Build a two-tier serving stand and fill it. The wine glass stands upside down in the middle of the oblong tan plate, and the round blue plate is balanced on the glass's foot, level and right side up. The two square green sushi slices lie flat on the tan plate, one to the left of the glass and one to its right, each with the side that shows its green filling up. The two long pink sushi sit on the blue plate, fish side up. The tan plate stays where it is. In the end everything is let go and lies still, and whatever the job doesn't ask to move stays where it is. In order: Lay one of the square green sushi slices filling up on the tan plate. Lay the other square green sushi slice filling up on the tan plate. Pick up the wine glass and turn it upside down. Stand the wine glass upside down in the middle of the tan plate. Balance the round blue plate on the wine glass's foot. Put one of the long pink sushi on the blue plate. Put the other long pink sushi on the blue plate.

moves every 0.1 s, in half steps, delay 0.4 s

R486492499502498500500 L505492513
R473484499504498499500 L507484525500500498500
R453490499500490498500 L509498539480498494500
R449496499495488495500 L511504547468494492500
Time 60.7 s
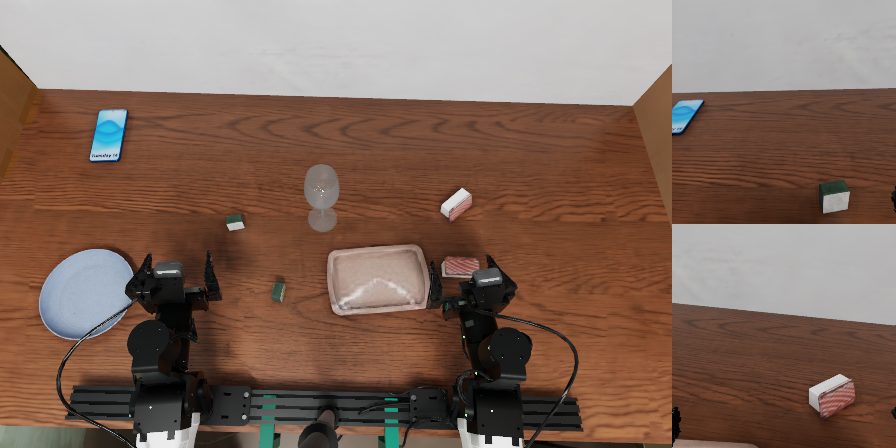C567 R557683310489509599599493512095 L430681310489510599599509510094

R445500500490482492494 L509486549466492490495
R441498501490476490494 L505470550470490489495
R437492500492470487494 L505470550467490488495
R430492497493464487500 L510476551467492488500
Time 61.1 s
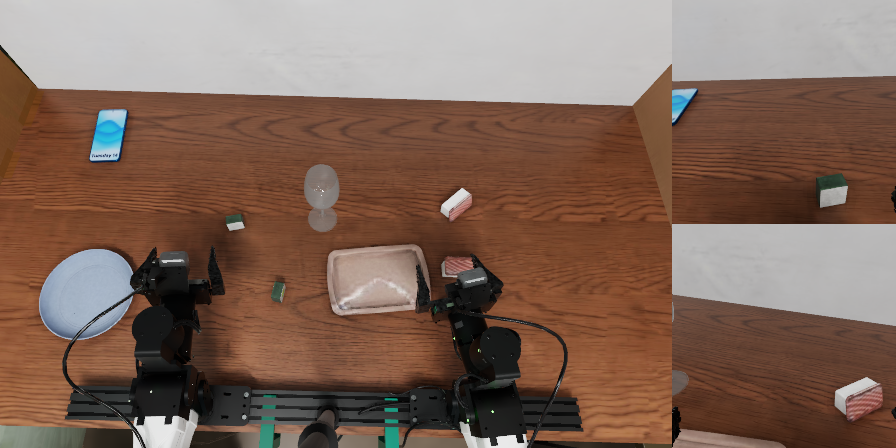C567 R548684310479511597597492522095 L431685315489520597599509509094

R424494494493460487500 L512476555467492486500
R419498491493456487500 L513476557469492486500
R417500489493452487500 L513474559469492488500
R416500487494452489500 L515478556469492488500
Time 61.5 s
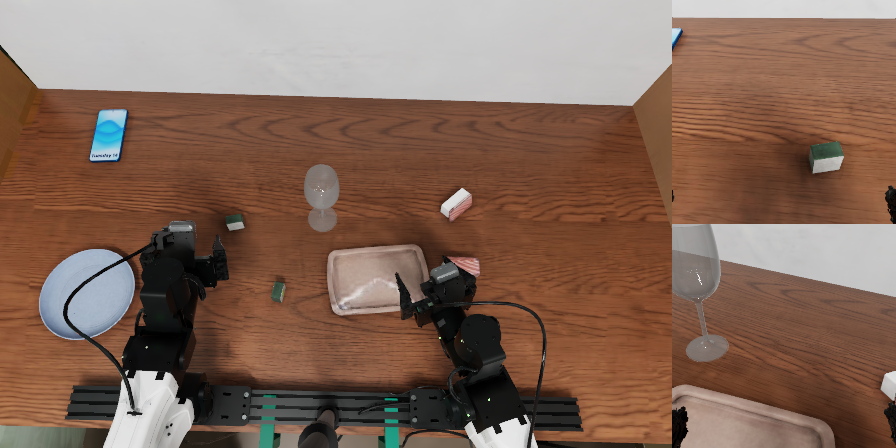C567 R538691309467524591593491536088 L432688321488547587599508510088

R414500486494450491494 L515476560471492485494
R412500486495448493494 L517480560469494486494
R412502486495448493494 L520486561469494486495
R412504484497448494500 L520488561469494486500
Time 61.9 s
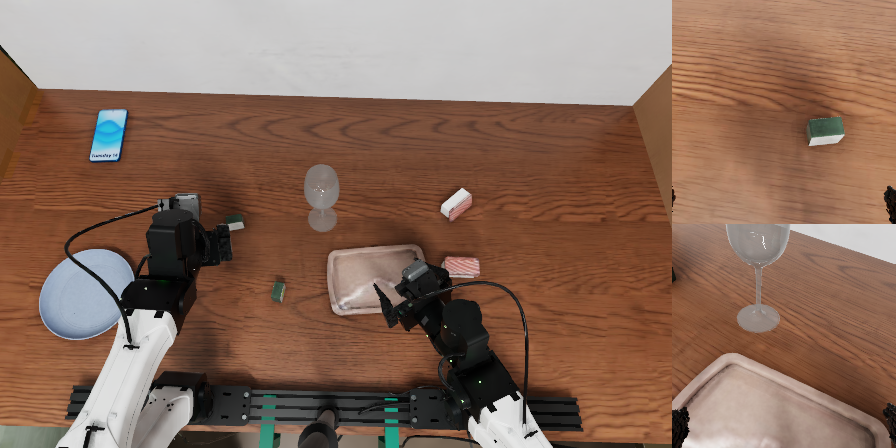C567 R527697307451537579582490556087 L433691327487571569599506513088

R410502485497448496500 L520492561468492484500
R410502485498448498500 L520494561466492484500
R408502487498448498500 L520498561466492484500
R409500491500446500500 L520502561466494484500
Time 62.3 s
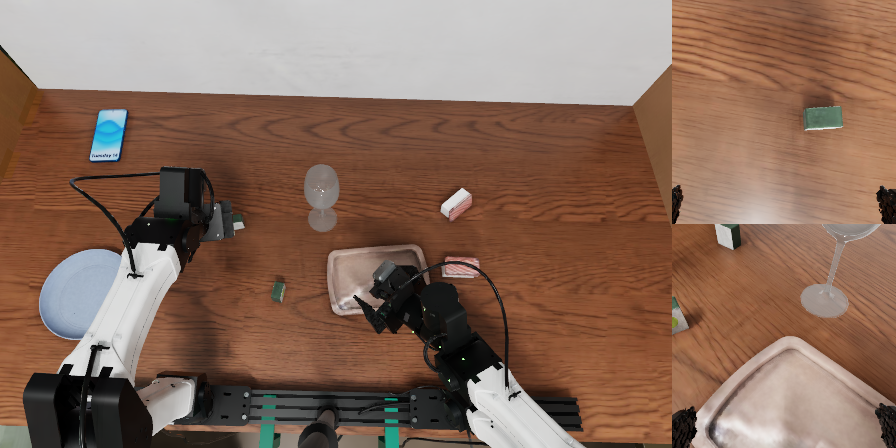C567 R515703304437548561566492575079 L434693334488587548599505516081

R411506492498448498500 L517508558466492484500
R415510494498452498500 L515510556469492486500
R436500496502464502500 L511506545482492489500
R451498499505474503500 L509512539482492489500
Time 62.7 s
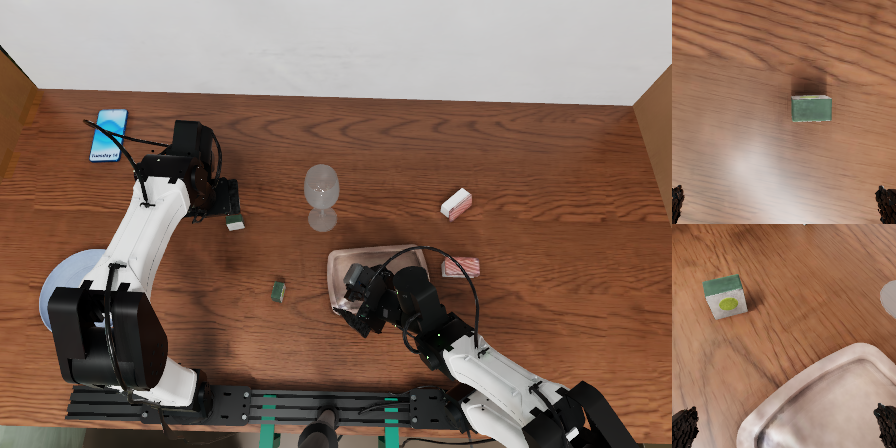C567 R503710301427556539546498589079 L437695340492597522598504517080

R455500500505480503500 L510518531471492489500
R460498503505486505500 L508530531473494489500
R467492506505490505500 L507538527482494491500
R473488509505492505500 L506528521488494492500
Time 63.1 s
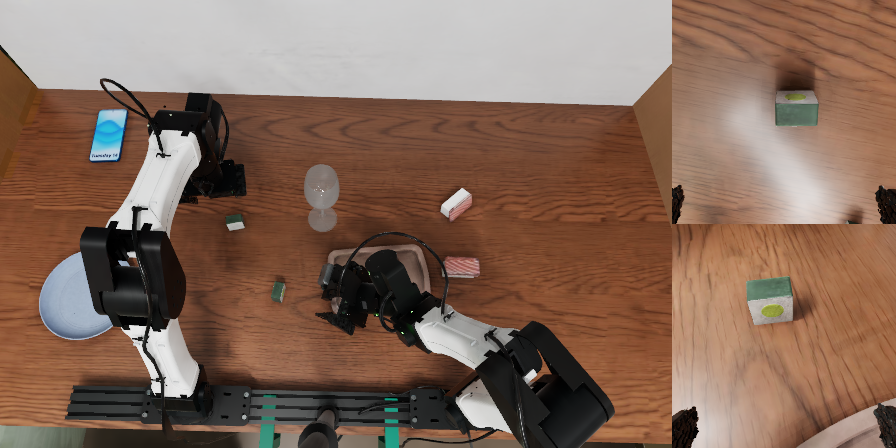C567 R494715300423560521528502596079 L439698346496600501598503519080

R471488509505492507500 L503514518495496493500
R469488510507494507500 L503512516499496494500
R469490508505494505500 L500514512
R469490510505496505500 L500514510
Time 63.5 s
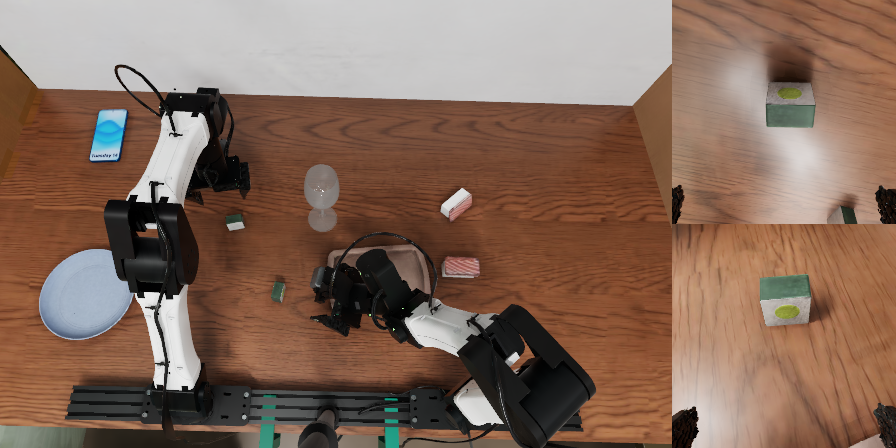C567 R490718299423561517524503597079 L440704347500599484598504520080

R474486515505498505500 L500520508
R478484514505498505500 L499524504
R480484514505498505500 L500522498
R482484514505498505500 L500514500
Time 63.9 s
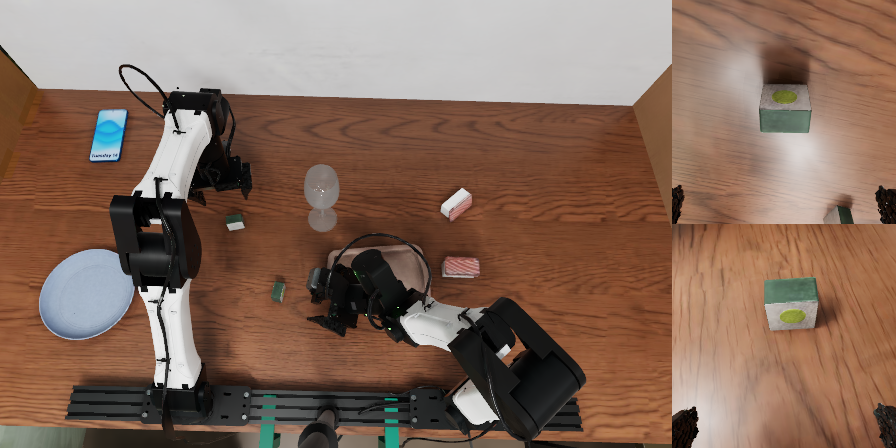C567 R488719299422561515522503598079 L441705348501598481598503520080

R484484511505498505500 L498510502
R482482514505498505500 L499508504
R485486509505498503500 L499508504
R491492504 L499508504
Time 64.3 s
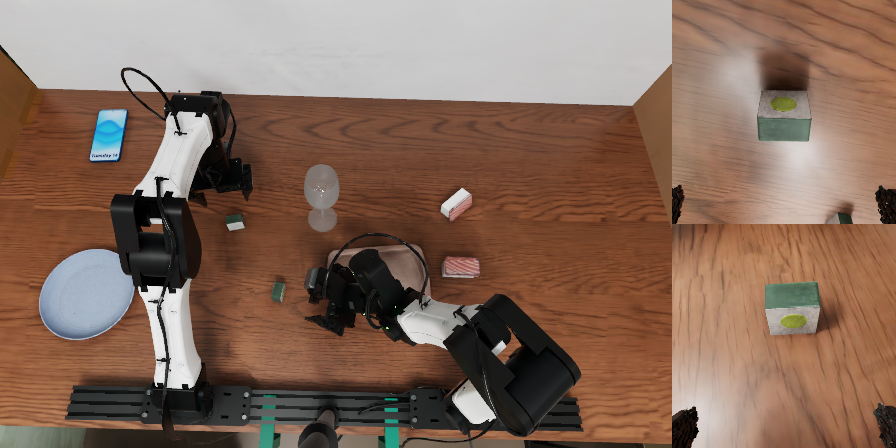C567 R488719299422561515521503598079 L441707348501598482598502520080

L498506502
L498506502
L500506502
L500504502
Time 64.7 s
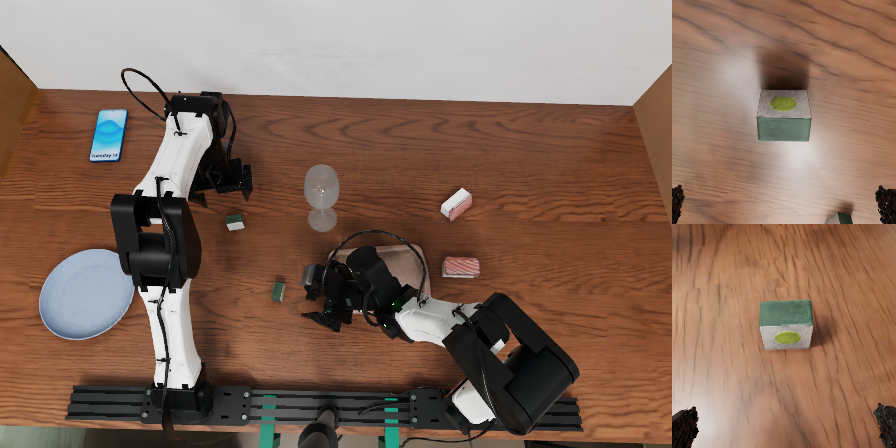C567 R486718301421559516520501598079 L441707348502598482598502520080

hold
hold
hold
R491506504 L506506501
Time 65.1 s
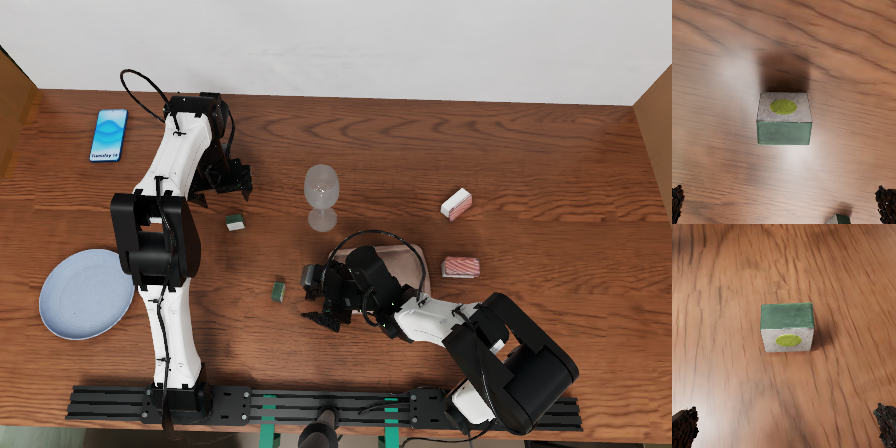C567 R485717301421559516520501598079 L440708348503598481598501521080

R479512506 L512514500504502501500
R465524511 L513538492
R456530514500502500500 L513554481496504503500
R452538517 L510556478
R452542515498504498500 L510560480
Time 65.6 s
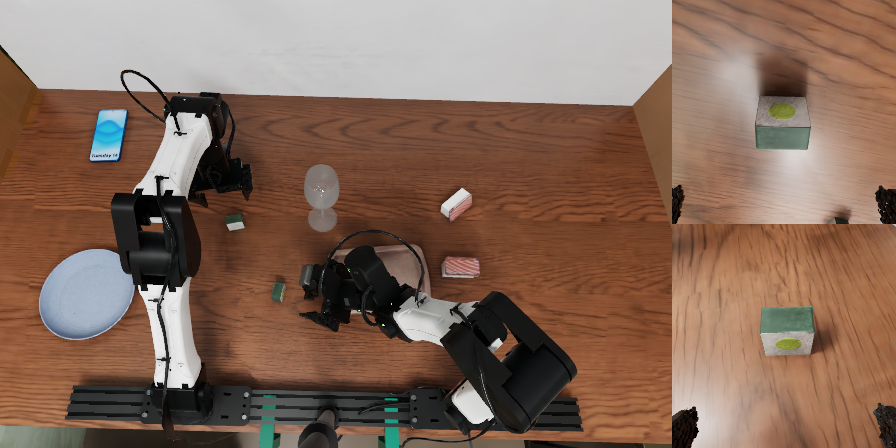C567 R484718301420558516519500598079 L441709349503598483598501522080

R460538514 L510556478
R466532513 L510548480
R476524511 L509536484496502501500
R483520509 L507530484
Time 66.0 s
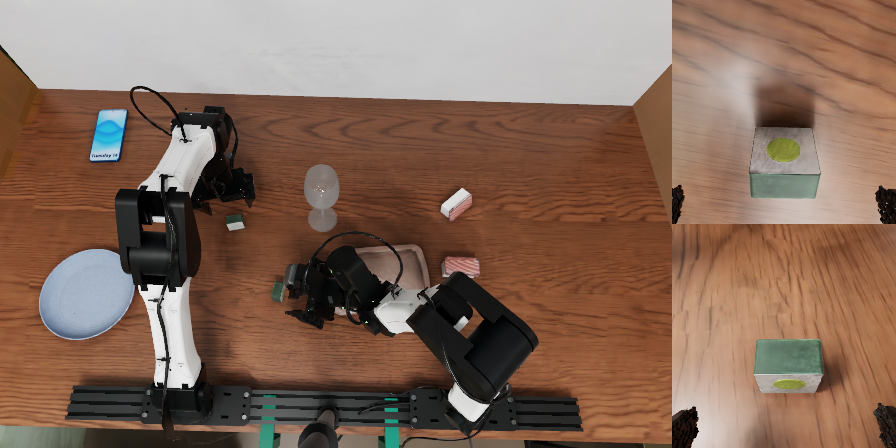C567 R475722303419557515517499598079 L440719348503599483597501523080

R493514505 L508520486
R499508504 L508512488
R503504504 L508508490
R503504504 L508506490
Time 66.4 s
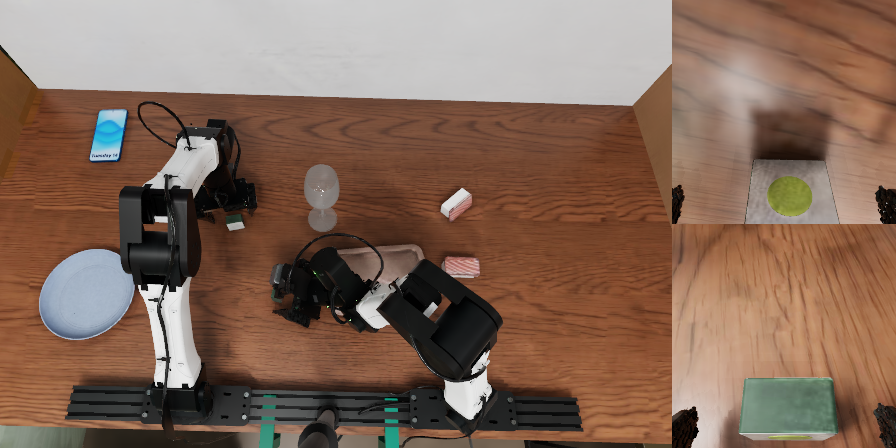C567 R469727304419557514517500598079 L440727347503599484597501523080

R503504504 L508506490
R503504504 L507504493
R503504504498502500460 L507504495
R502502502498500500460 L505502495
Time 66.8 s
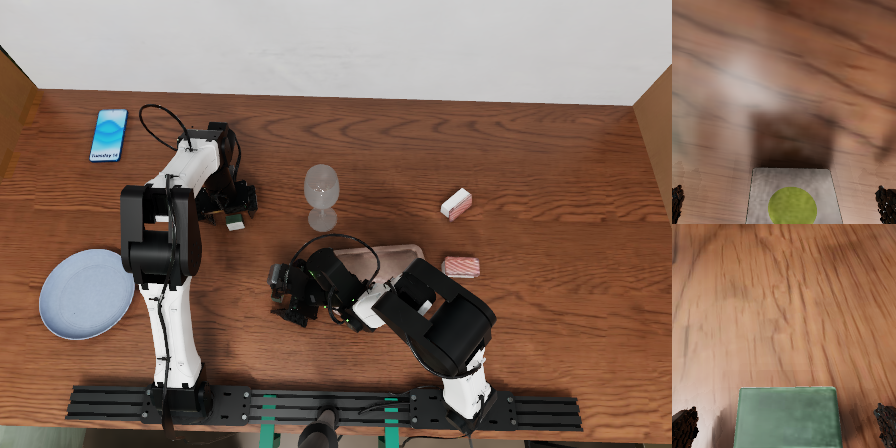C567 R468728304420558515518500598079 L440728347503599483597501523080

R502502502498500500468
R502500502500500500486
R502500500500500500490
R502500500500500500490
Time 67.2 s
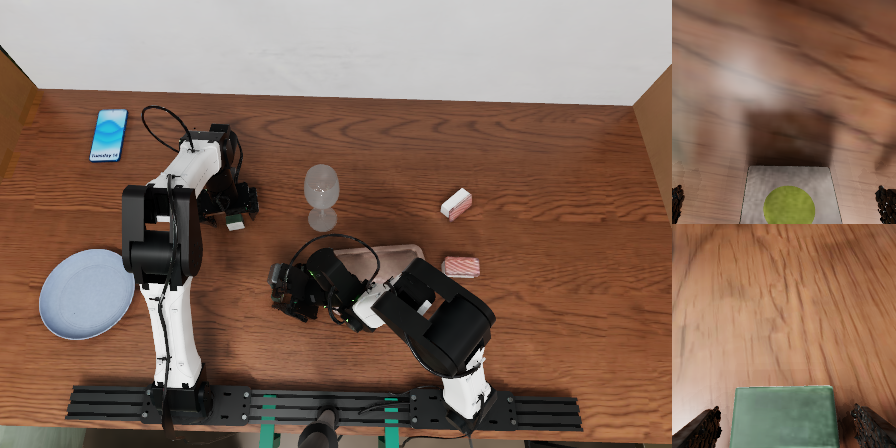C567 R468728305420558515519500598049 L441729346503598482597501522080

R502500500500500500490
L498500500500500502460
L498500500500500502460
L500500502500500500467
L500500502500500500485
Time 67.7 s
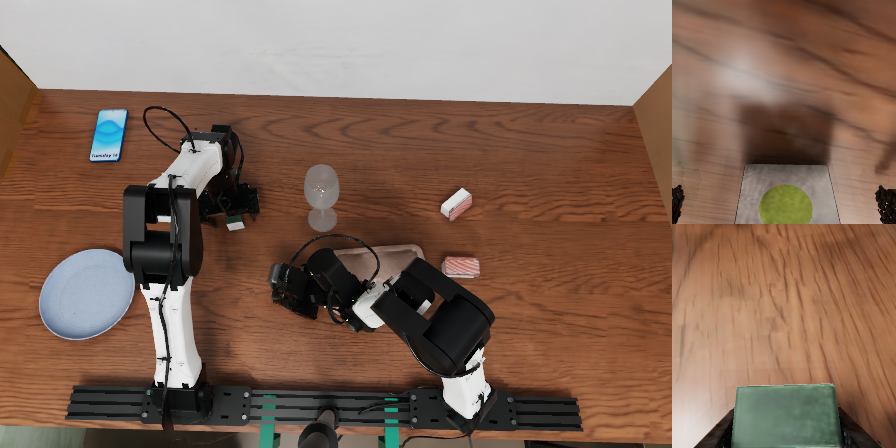C567 R468728305420558515519500598036 L441729345503598482597501522080

L500500502500500500490
L500498502500500500490
L500500502500500500491
hold
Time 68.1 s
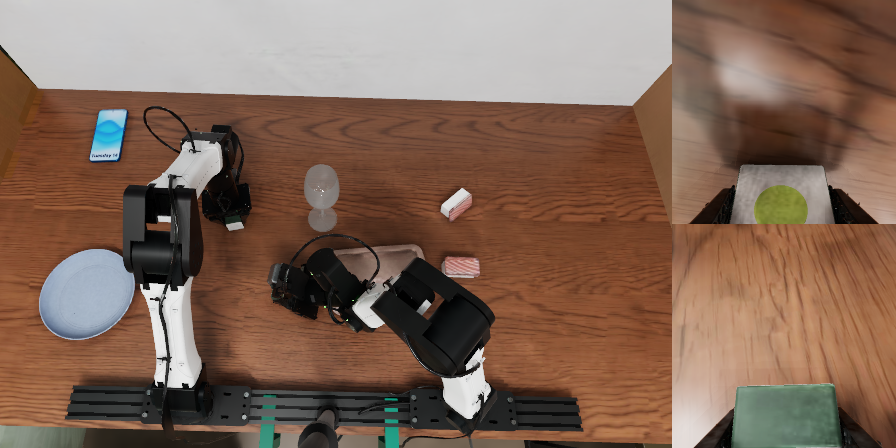C567 R468728305420558515519500598036 L441729345503598482598501522036

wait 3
R498484500502500502490
R496466503503500504490
R498452502 L498480513506500501490
R498438502 L498464523510500500490
R498430502502500502490 L500450522512500500490
R498428500 L499440514508500500490
R493438505 L499440504
R486450513505500507490 L499442506508500500490
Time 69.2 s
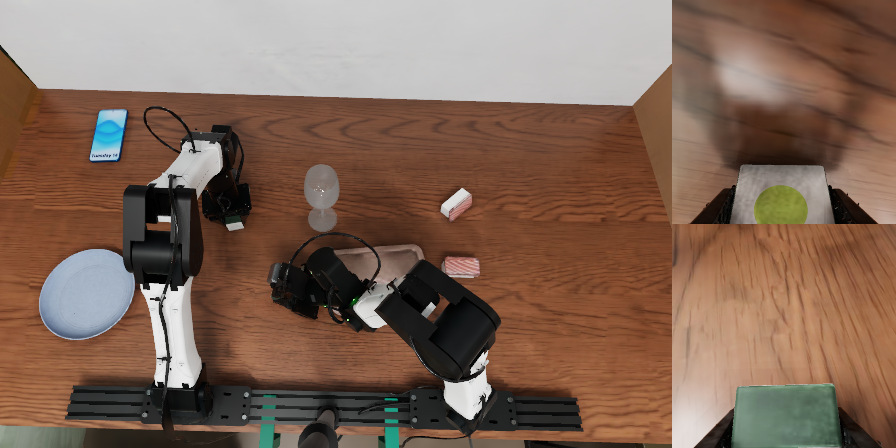C567 R469726304420558515519501598036 L441729346503598482598501522035

R490468510503500506490 L499444506508500500490
R491476508 L499442506508500500490
R491476506 L500440508508500500490
R491476506 L500440508510500500490
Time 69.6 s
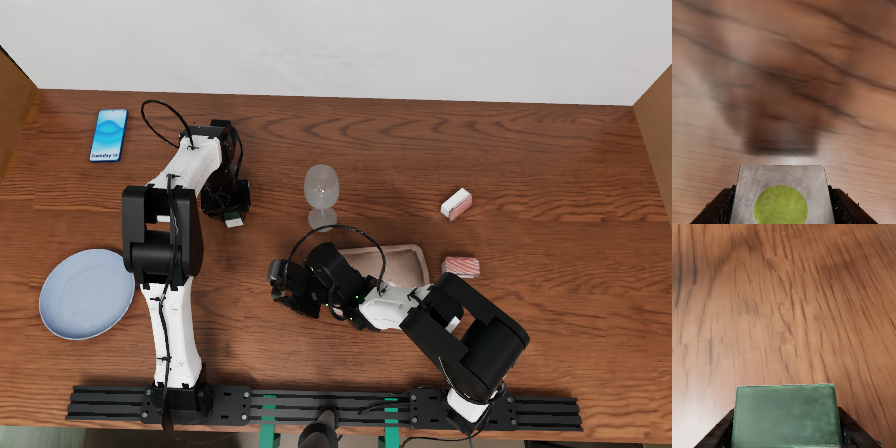C567 R470719303421560514519502598036 L441725346503598481598502522035

R491478506 L500446510510500500490
R493482503 L500450512512500500490
R496490501 L500454512512500500490
L500456512512500500490
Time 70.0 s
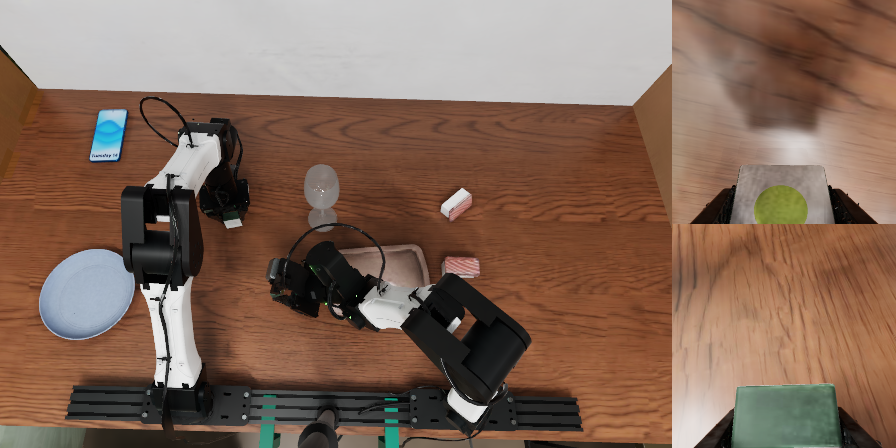C567 R469719304421560514519502598036 L441723344503597478597502522035

L500456512512500500490
L500456512512500500490
L500462510512500500490
L499476506508500500490
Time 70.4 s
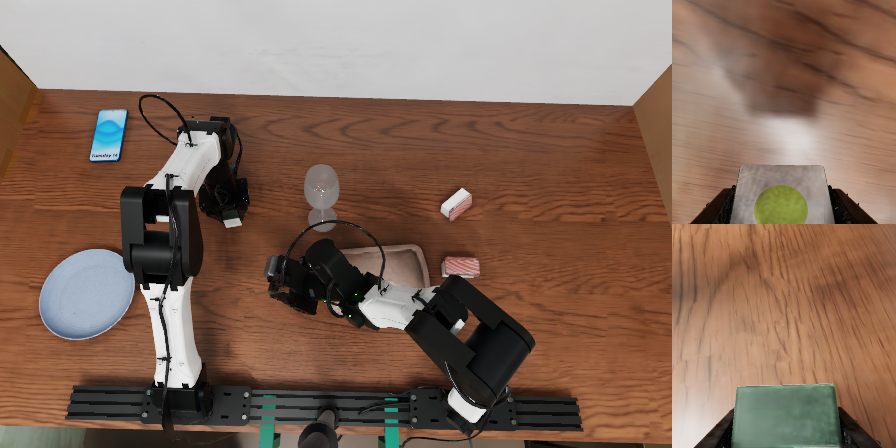C567 R468716304420558515519501598036 L441722344503597477597503522035

L498492500
L498504498
L498506498
L498506498
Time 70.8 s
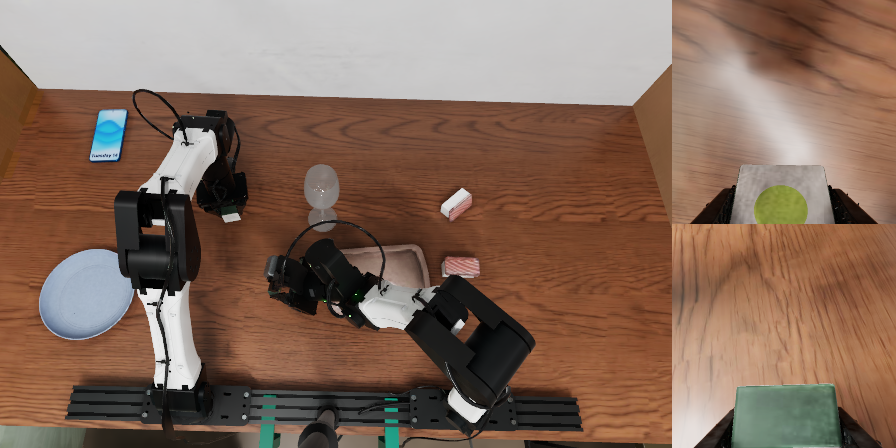C567 R468716304420558515519501598036 L442717346503598482597501522035

L498506498
L498506498
L500506498
L500504498
L500504498
L500506498
L500504498
R515498505 L500504498
R529496511500504498490 L500504498
R552496515490512492490 L513502493502502498490
R572502513483520485490 L526498489504504497490
R575506510476526480490 L545494471510514490490
R571508509474530479490 L560482462519522484490
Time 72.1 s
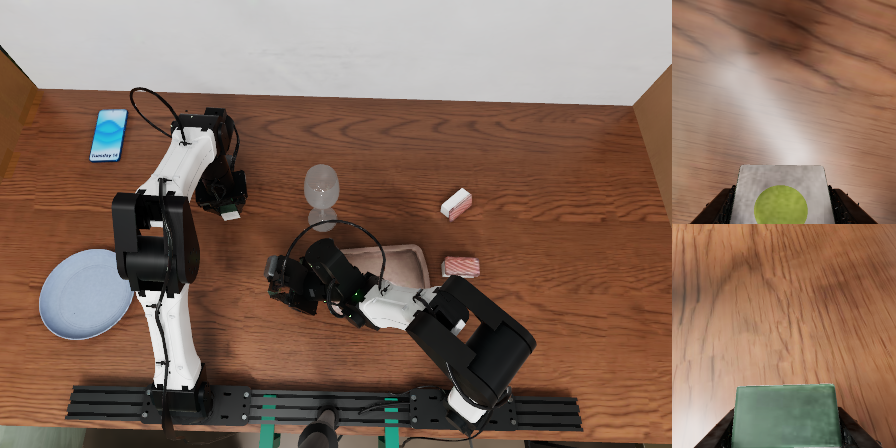C567 R469715304420558515519501598036 L441716346502599483597501522035

R569510511471532477490 L565468457527528479490
R565504520475536476490 L568466459528534474490
R560496529477536478490 L567474457527538472490
R560496529477536478490 L567480455525540473490
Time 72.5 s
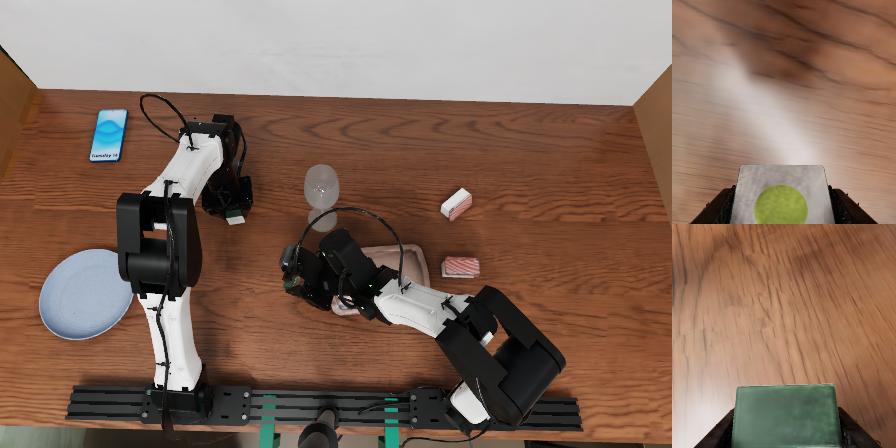C567 R478714306427566515528510595036 L445718344502599486598500519035

R562500529477538476490 L566482453525540473490
R564502525477536476490 L569482454528542474490
R564500525477536476490 L569482456528542474490
R564500527477536476490 L569484454528542474490
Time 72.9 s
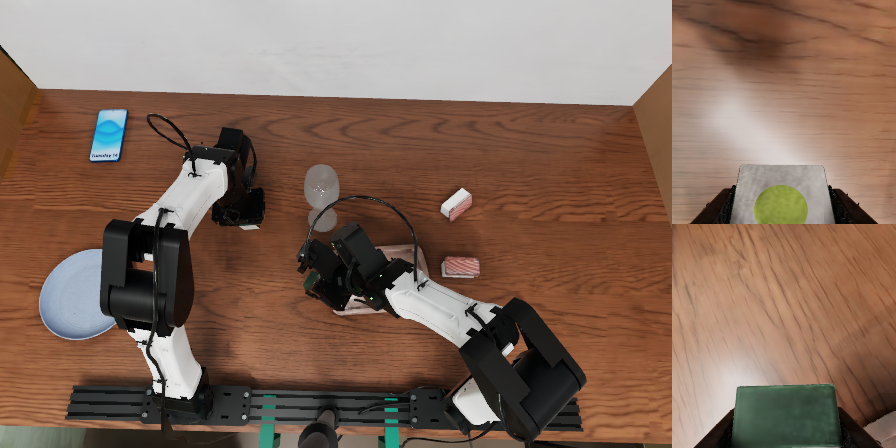C567 R489714305439579512545522587036 L454714339511599502599489503035

R564502527477536474490 L567484457526544475490
R566508524475536474490 L567486455526544477490
R567516522474536472490 L569486456526546477490
R568524518470534471490 L569488454527546479490
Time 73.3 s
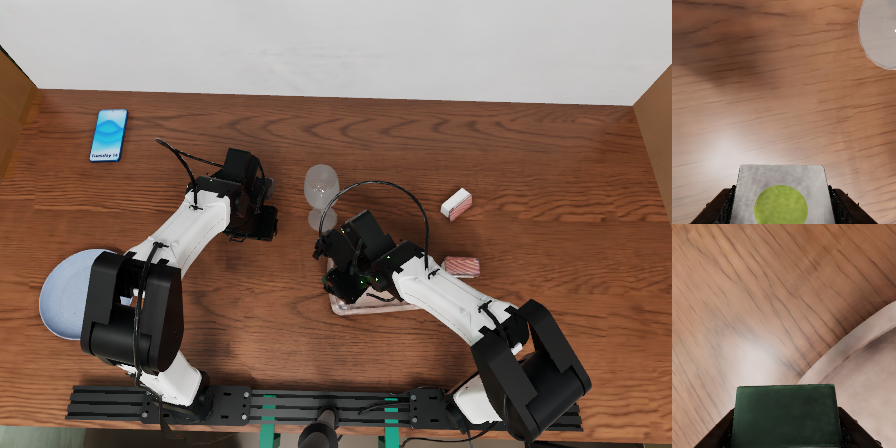C567 R499714306453588507562528573036 L464713334524596516596480481035

R570526515470534469490 L567490457527546479490
R570526517470534469490 L565492455527546479490
R570526517472534469490 L565494455525548479490
R570528515470532469490 L564496453525550481490
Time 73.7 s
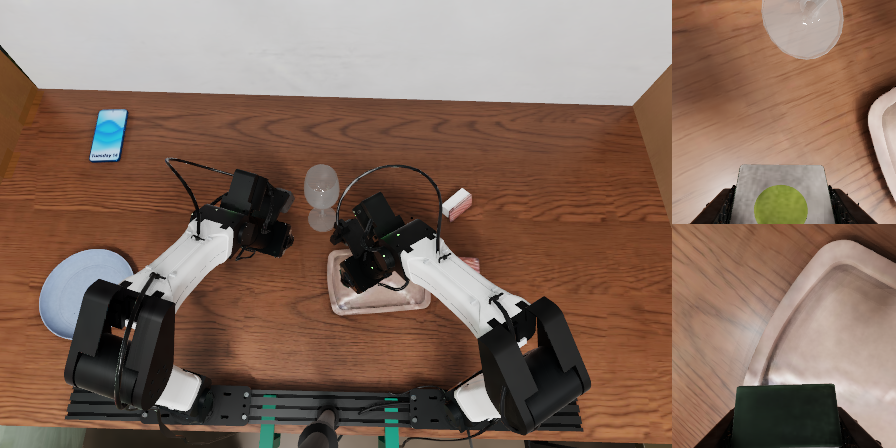C567 R509711308464593501578529556036 L474711329537589526588475459035

R572530513470532469490 L565498455525550481490
R572532513470532469490 L563498456525550481490
R571536511469532467490 L561500456525550481490
R571538511467532467490 L561506454525550481490
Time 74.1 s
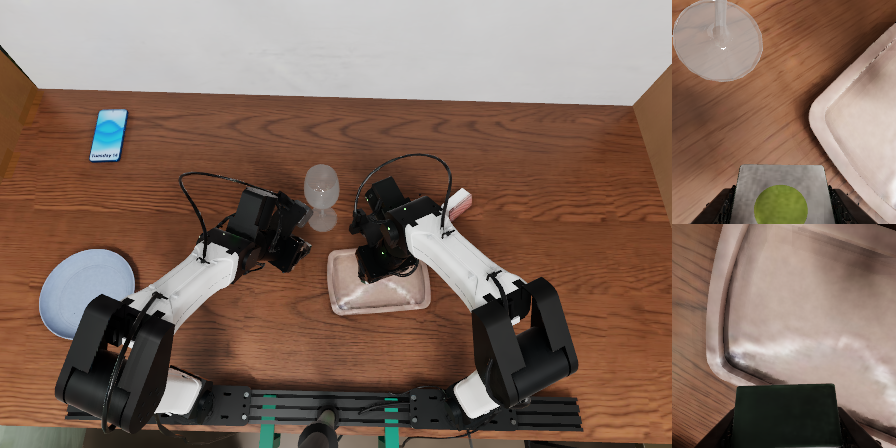C567 R519712310476597489589526537036 L483711325551581530575476438035

R571546509467532467490 L558516452523552481490
R571554509467532467490 L556528451519552484490
R560562505472524471490 L553536449519552484490
R549566501477518476490 L552536450521552484490
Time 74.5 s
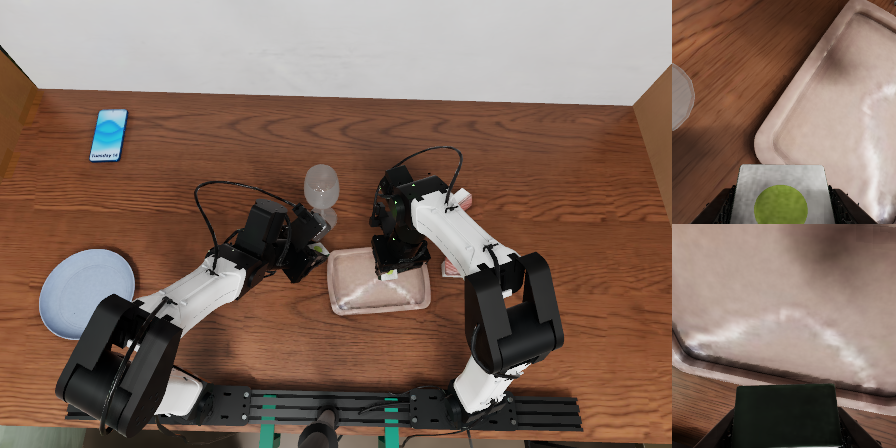C567 R528713311486596476597519517036 L493710322565570531557482420035

R533554494484510483490 L548544450519548484490
R523542494489504486490 L540550452516544487490
R519532494492500489490 L530546454510538490490
R517536493492500491490 L518542458505530493490
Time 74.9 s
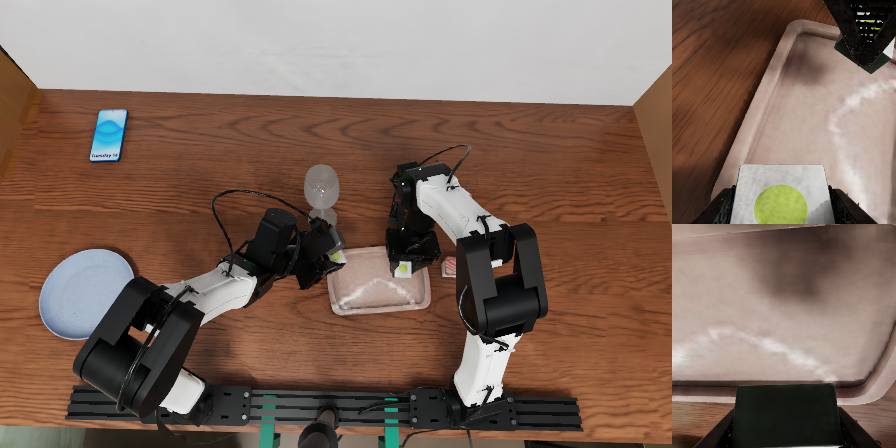C567 R536719313492593463600508499036 L503712319577559525537492407035

R515538495494498491490 L512536465503522493490
R515536493492498491490 L506532468499518496490
R516538489492498491490 L502530469496514499490
R514540487492498491490 L501524473496512499490
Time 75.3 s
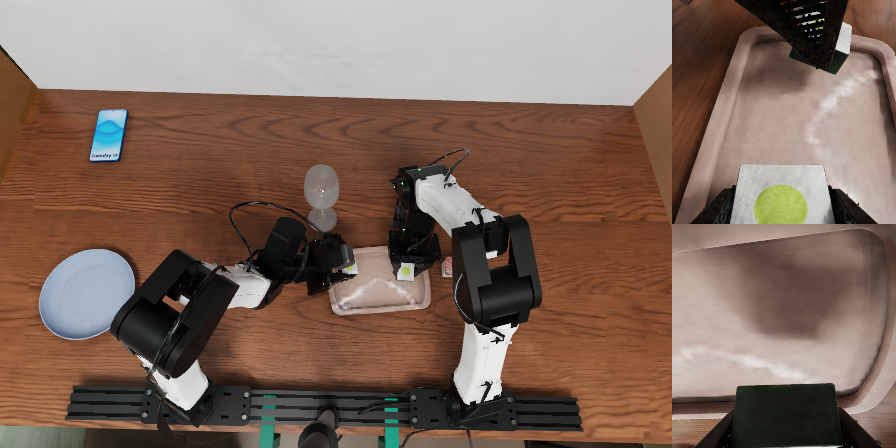C567 R538722313494591460600504496036 L509718316584552517520500402035

R516536487492498491490 L501522475497510496490
R517534483490498492490 L500524478495510497490
R517532481488498492490 L498528476494510499490
R517532481488498492490 L498526476494510499490
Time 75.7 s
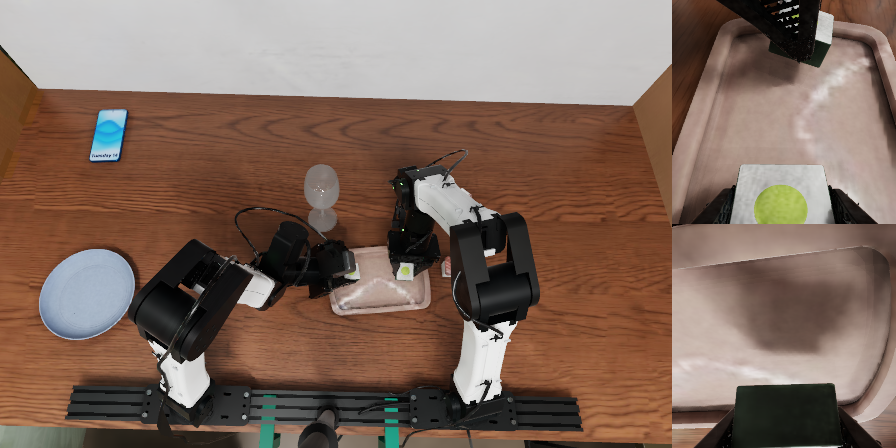C567 R538724314494592461600504495036 L510722315585550514516501401035

R517532481490498492490 L500518480498508498490
R515530483490498492490 L500512480498508498490
R515524481491498494490 L498508480498508498490
R512516488495498495490 L498510478498508498490
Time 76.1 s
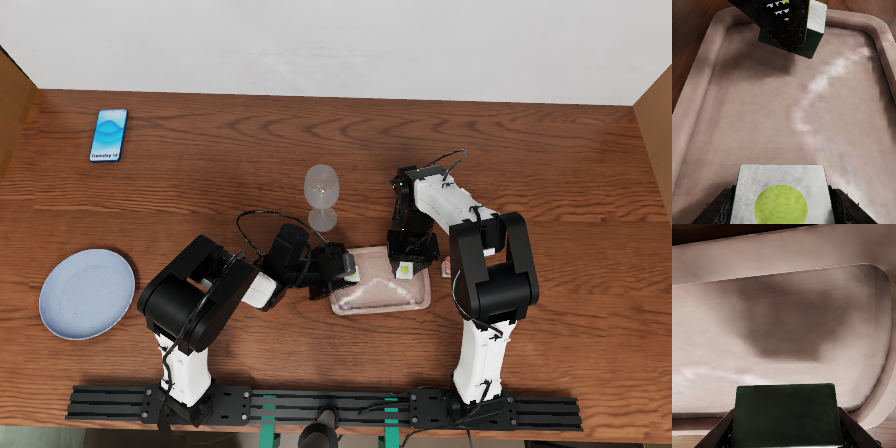C567 R538724314494592461600504495036 L510725314585551513515500401035

R507508493 L498510478498508498490
R504502497 L498510478496508499490
L499508482496508499490
L502502487498506498490
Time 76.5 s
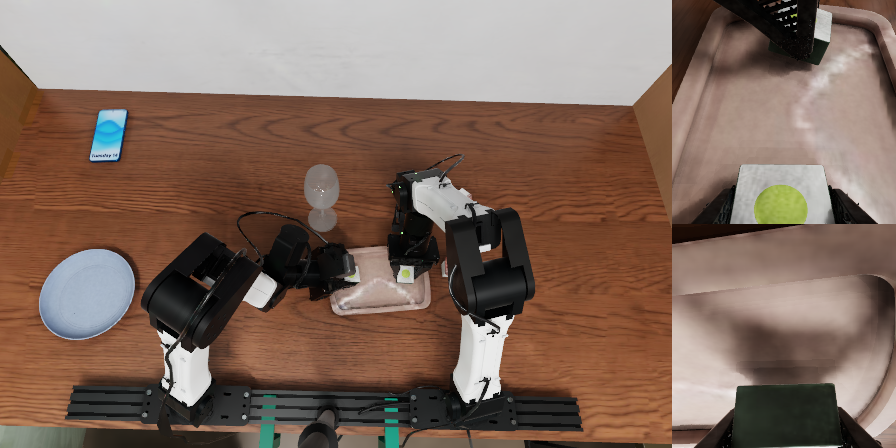C567 R539728312497591458600501496036 L510726314585550513515501401035

L500502492
L499502496
hold
hold
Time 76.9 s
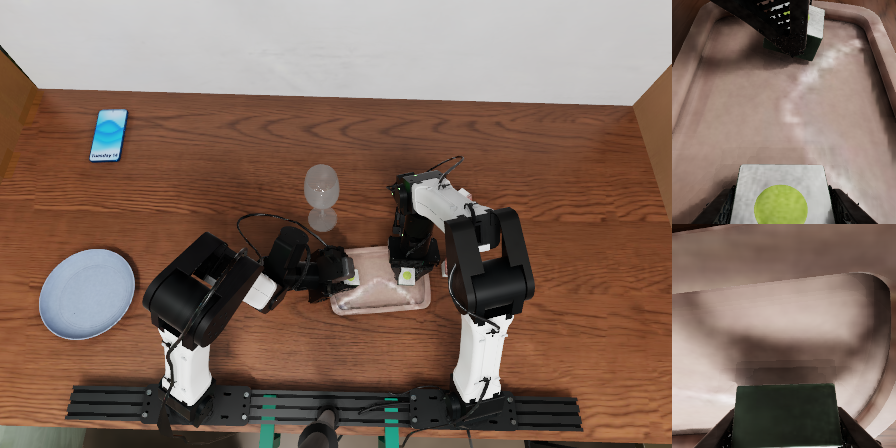C567 R540728312498591458600500496036 L510727313586550511513500401035

hold
hold
R500500500500500500514 L500502500500498500528
R500500500500500500514 L500502500500500500528
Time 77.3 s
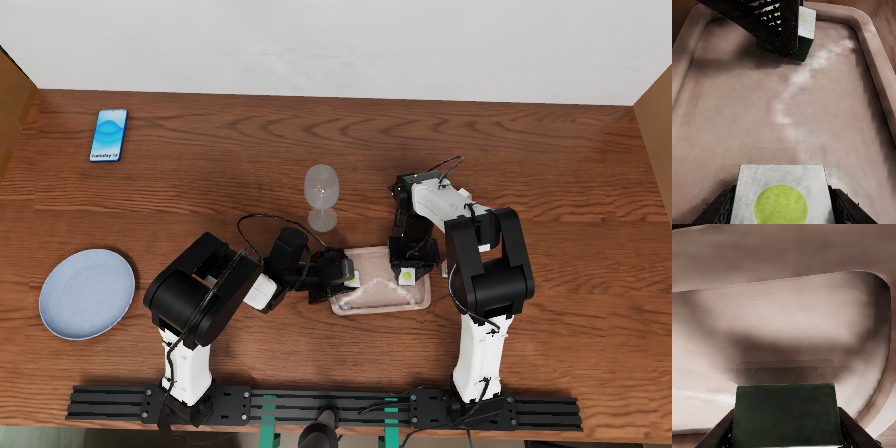C567 R540728312498591458600500496036 L510727312586549509511499401035

R500500500500500500510 L498502500500498500517
L499502504
L499502504
L499502504
R497482505502500502500 L500482508502496500500
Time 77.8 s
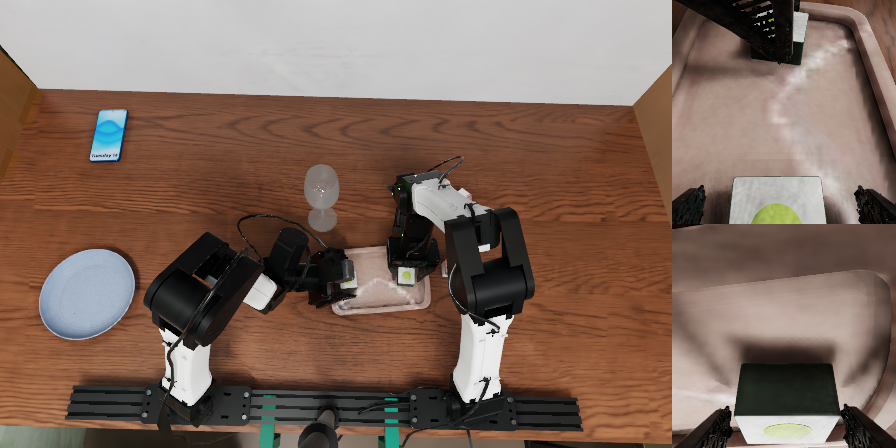C567 R540728312498591458600500496048 L511727311587549509510499401062

R494462509507502505500 L502464512504496499500
R493444507510506508500 L498442513504492499500
R491426508517512513500 L497420515507488497500
R489424506524522520500 L491406518509474494500
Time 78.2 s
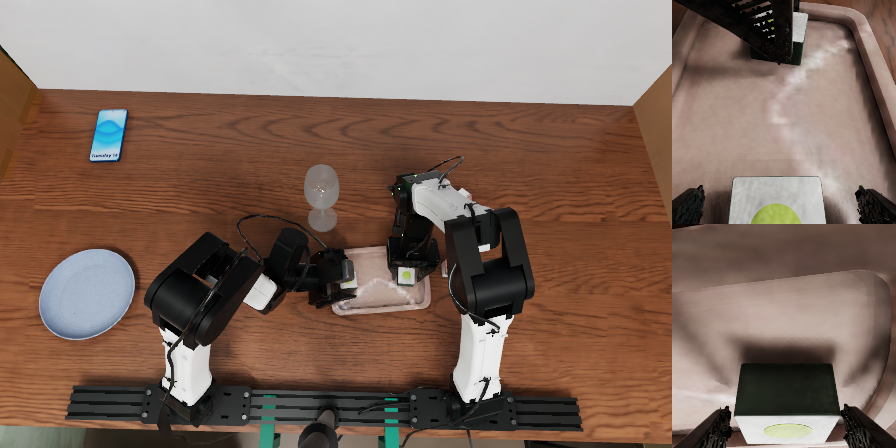C567 R540728312498591458600500496048 L511727311587549509510499401062

R487430496525530526500 L483410516505462495500
R482442493526536530500 L474418515501452496500
R478446494526538532500 L471424520499448496500
R476446492525538534500 L466424527499444496500
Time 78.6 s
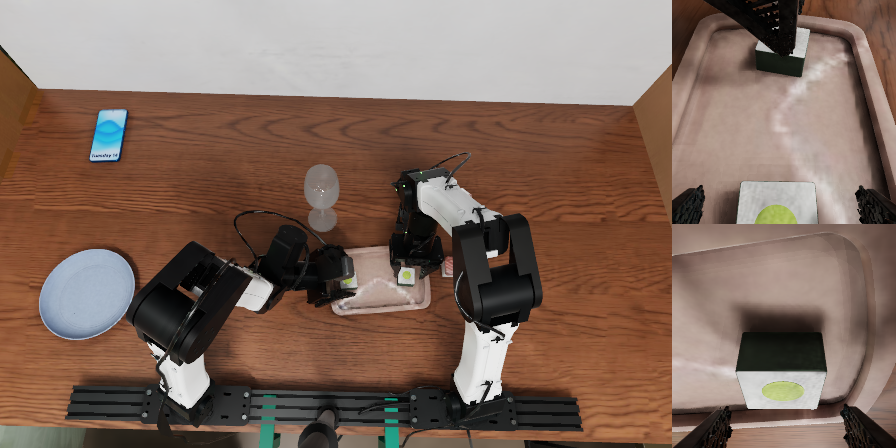C567 R540722312495592461600502494048 L510721312586550512514500401063

R476444492525538536500 L465422529499442496500
R474444493525538536500 L464414533501442494500
R474444491525538536500 L462408536505440493500
R474444491525538536500 L460408538504440491507
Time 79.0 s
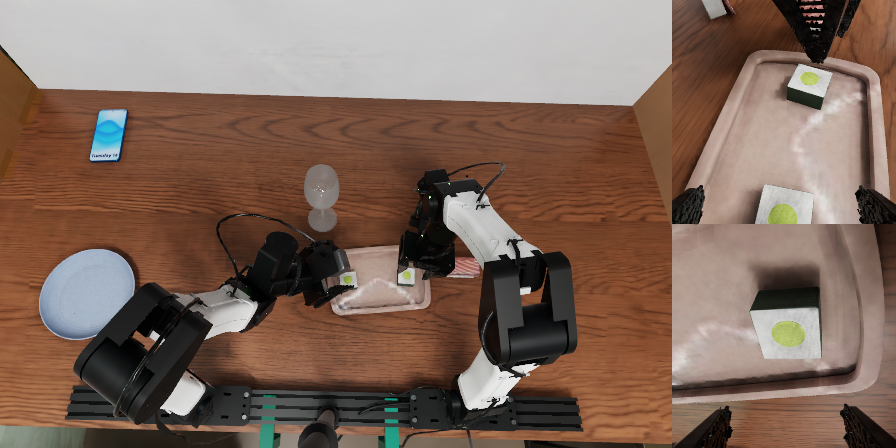C567 R540715311479595477596516478048 L506709312582549530534501406063

R475444488523538536500 L459404540506438491507
R473442489523538536500 L458402545506438489509
R473444489522536539500 L458394547510438488506
R475444488522536539500 L454396549510438488508
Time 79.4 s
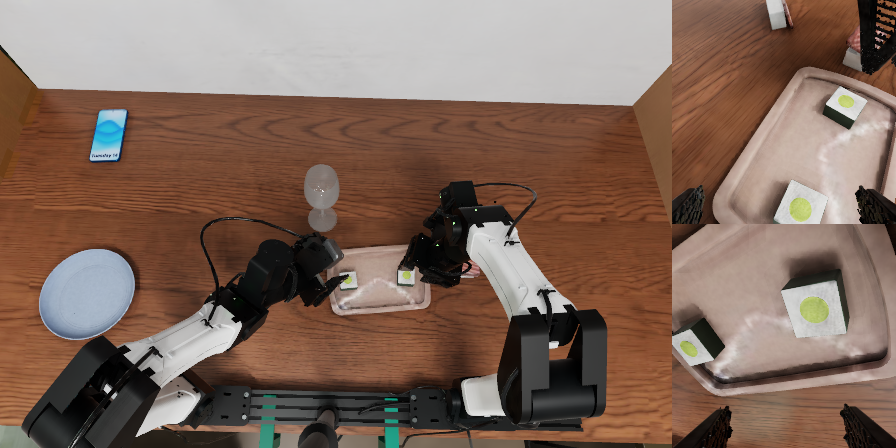C567 R538709309463593498587534464048 L501699314571550549557500418064

R475446486522536539500 L452402548510438490505
R475446484521536537500 L451414552509438492508
R477446484519536537500 L449424552507440495506
R477450484517536537500 L459438553509452494508
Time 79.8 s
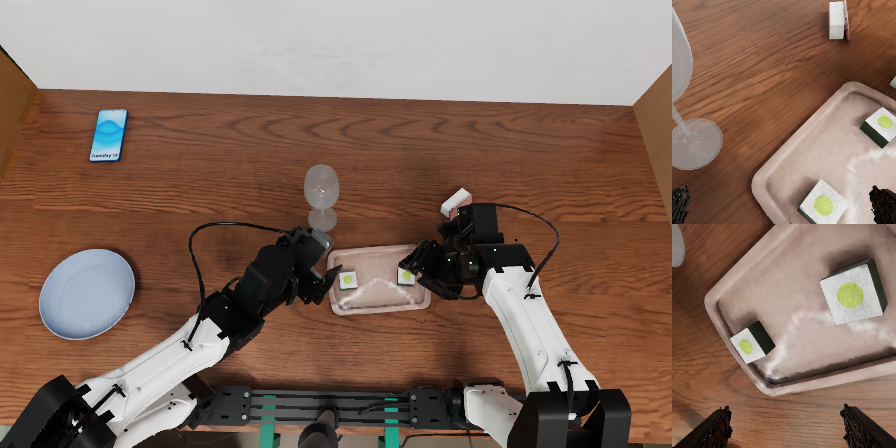C567 R536702308451585521572553456048 L494692316555553565577499436076

R477452484517536537500 L471454552509464494505
R477454484515534538505 L483468542507476495507
R483456487515536538505 L490468534507484495505
R488460490513540536500 L494464532509488494500
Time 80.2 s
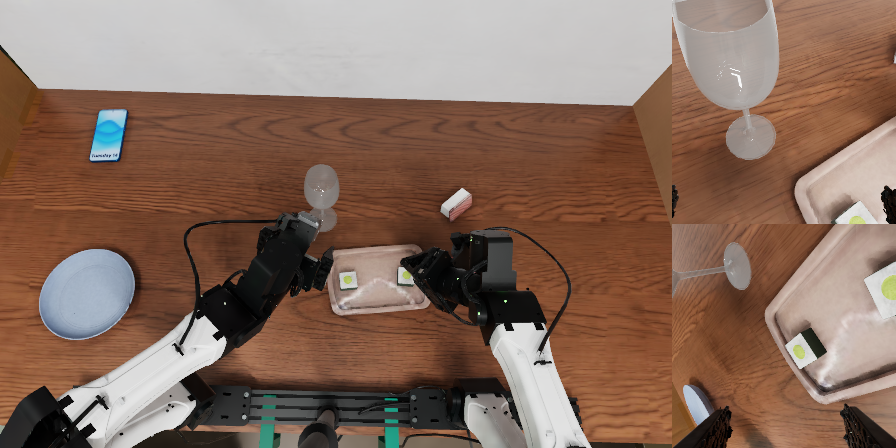C567 R534694308445570545554571454048 L488686322534554577591501459086

R491464494513542536500 L496462533511490492500
R494466503513544534500 L498462533511492492500
R500472510511550535500 L498464533509492494500
R504474520509548529500 L499464529509494494500
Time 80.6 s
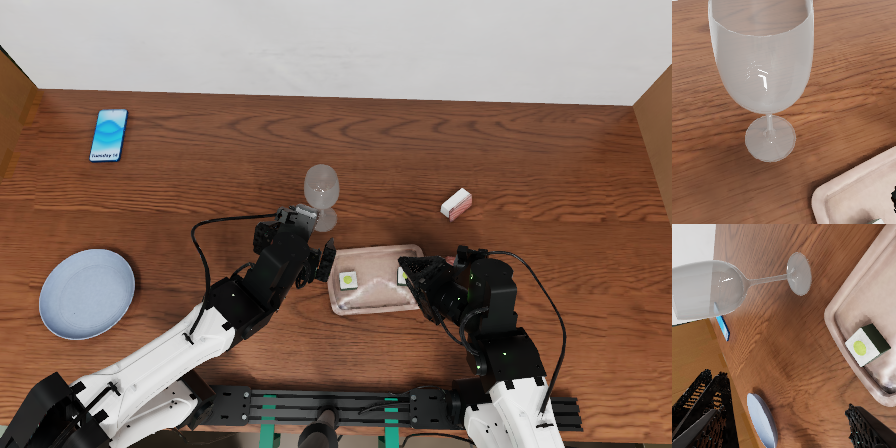C567 R530686305442551563532586460053 L486687325527556578594502466094

R509476527506544523500 L501458524511494492500
R515482528505538515500 L498456523511494492500
R513494524502528510500 L498456521511494492500
R510502521501518506500 L498458521511494494500
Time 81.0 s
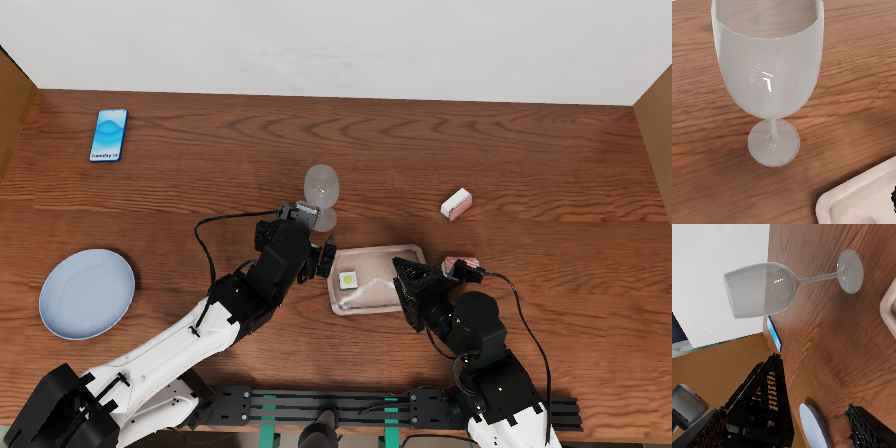C567 R525680304445535576511593466053 L486689327526556579595502468094

R503504518500512502500 L497458519509494494500
R499504514 L497464515507496495500
R494504513 L496476509506496497500
R492502514 L494490503
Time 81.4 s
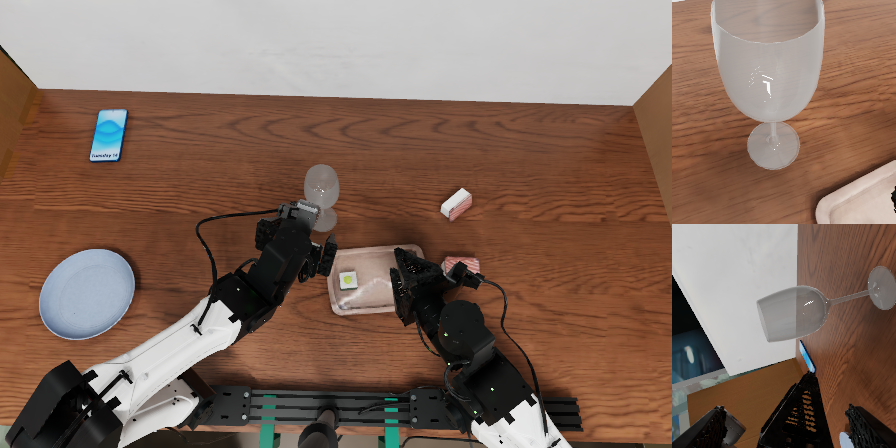C567 R525677308455527585498595468053 L486688328526555579595501468094

R496502509 L498492500
L498492500
L500492500
R498496498 L500494500
